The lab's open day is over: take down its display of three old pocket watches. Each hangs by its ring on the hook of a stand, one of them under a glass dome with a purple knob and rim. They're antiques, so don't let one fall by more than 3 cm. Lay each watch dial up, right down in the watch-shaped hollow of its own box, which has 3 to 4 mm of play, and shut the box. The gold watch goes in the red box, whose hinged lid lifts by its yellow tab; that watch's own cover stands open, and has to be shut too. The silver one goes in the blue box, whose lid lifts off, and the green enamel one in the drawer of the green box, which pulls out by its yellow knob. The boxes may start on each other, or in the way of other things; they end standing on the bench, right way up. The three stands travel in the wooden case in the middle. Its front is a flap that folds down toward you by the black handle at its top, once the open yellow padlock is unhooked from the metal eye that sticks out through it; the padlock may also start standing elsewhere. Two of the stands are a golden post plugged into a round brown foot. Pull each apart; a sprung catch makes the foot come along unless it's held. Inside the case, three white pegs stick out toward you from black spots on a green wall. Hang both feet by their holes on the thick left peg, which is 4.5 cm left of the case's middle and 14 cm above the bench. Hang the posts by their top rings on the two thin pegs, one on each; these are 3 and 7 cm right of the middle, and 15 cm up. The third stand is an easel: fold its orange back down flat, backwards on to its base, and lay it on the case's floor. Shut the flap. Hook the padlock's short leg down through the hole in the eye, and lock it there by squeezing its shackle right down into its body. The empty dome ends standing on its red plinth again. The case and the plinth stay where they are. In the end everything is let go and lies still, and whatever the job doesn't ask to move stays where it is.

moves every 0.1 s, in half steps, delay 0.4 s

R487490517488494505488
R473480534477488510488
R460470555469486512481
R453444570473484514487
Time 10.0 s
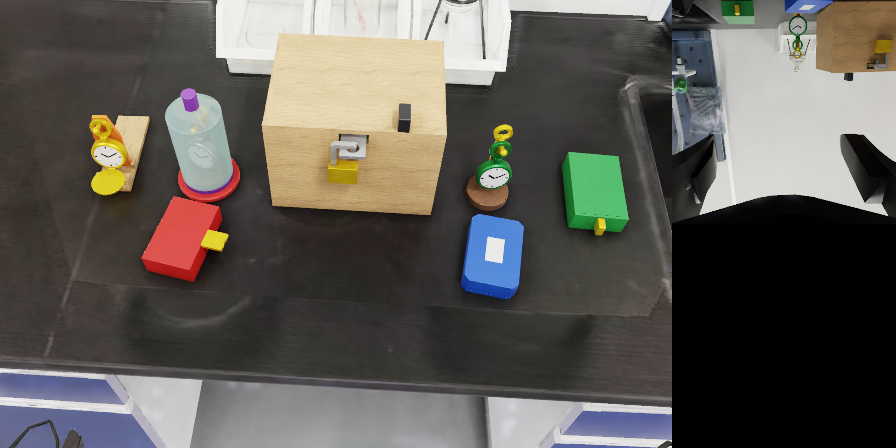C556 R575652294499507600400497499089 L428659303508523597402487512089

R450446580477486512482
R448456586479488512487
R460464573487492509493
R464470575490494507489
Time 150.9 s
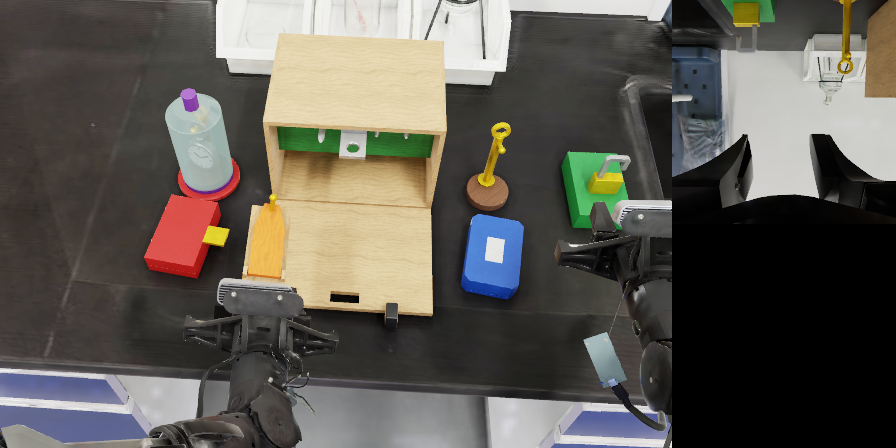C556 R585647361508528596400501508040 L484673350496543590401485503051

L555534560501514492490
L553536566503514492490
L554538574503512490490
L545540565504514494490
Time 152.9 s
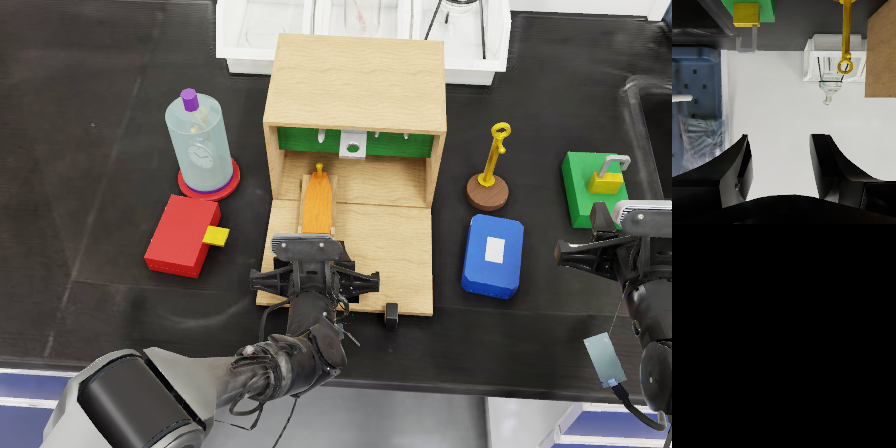C556 R585647361508528596400501508040 L498693378503541591400501503051

L515496507502510502490
L515496507502510502490
L515498507502508502490
L510500503502506502490
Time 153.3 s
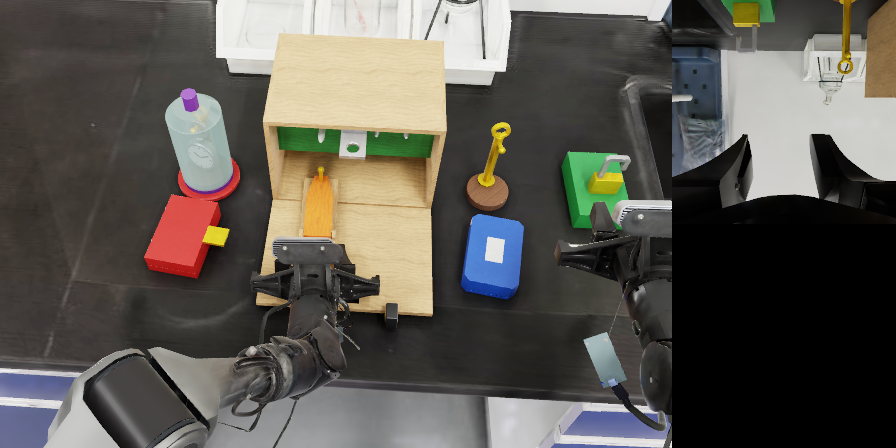C556 R585647361508528596400501508040 L498695378503542591400501503051

L506500502
hold
hold
hold
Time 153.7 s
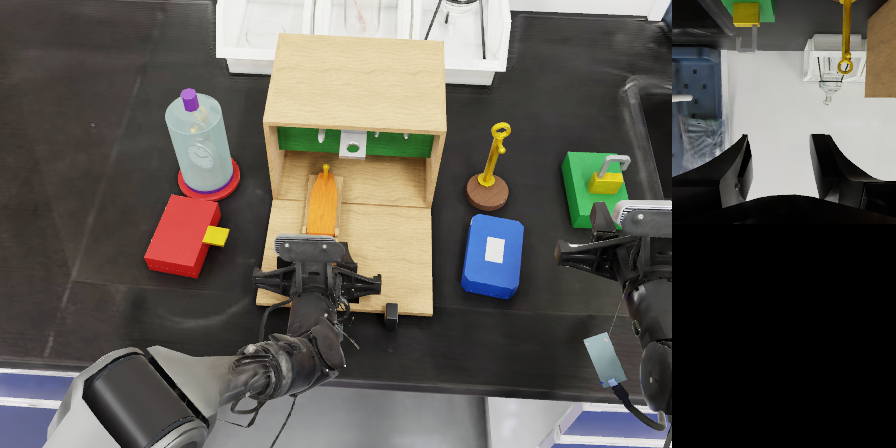C556 R585647361508528596400501508040 L500694379506541591400500507051

hold
L498500500500500500518
L498500500500500500519
L498500500500500500516
hold
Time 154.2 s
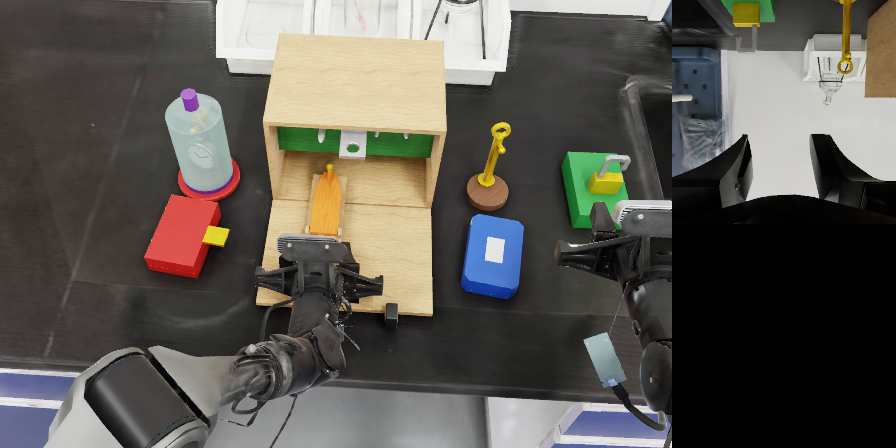C556 R585647361508528596400501508040 L500694379507540591400500508051

hold
hold
hold
L498494474
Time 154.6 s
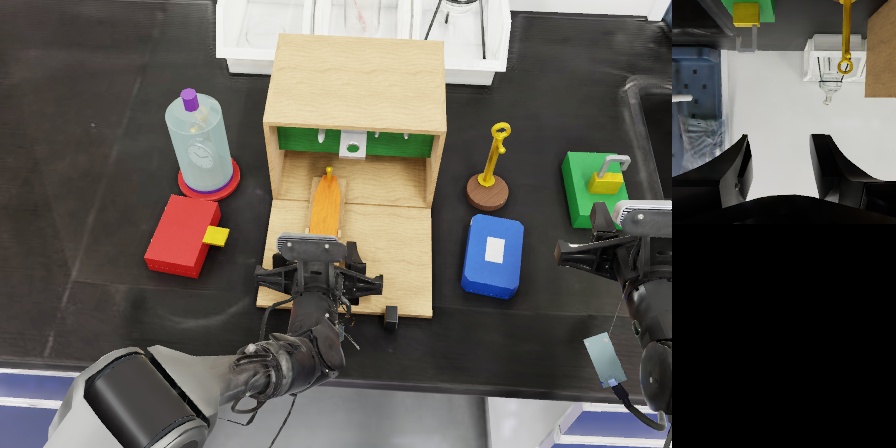C556 R585647361508528596400501508040 L500694379507540591400500508068

L499488456496500500500
L496486450
L500496448494500500478
L498508452492500501478
L497516458492500501488
L495518464492500501500
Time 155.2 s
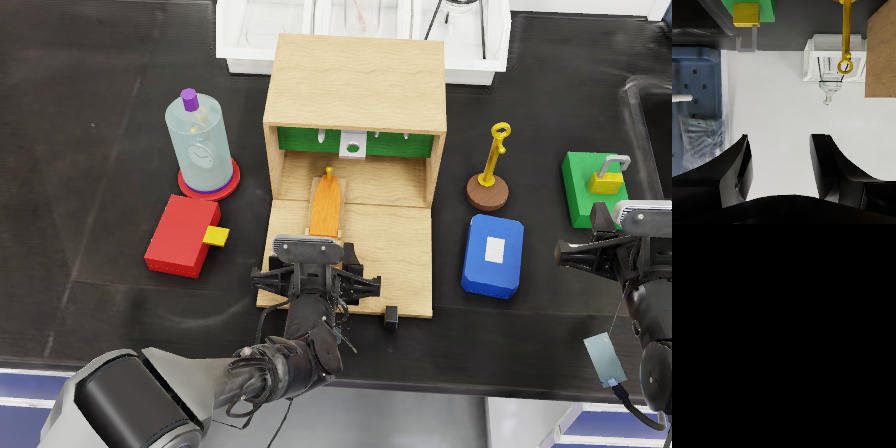C556 R585647361508528596400501508040 L500691376507540591400500508068

L496518470494498502476
L496520472494498502476
L494524474492498503488
L494526472492500503500
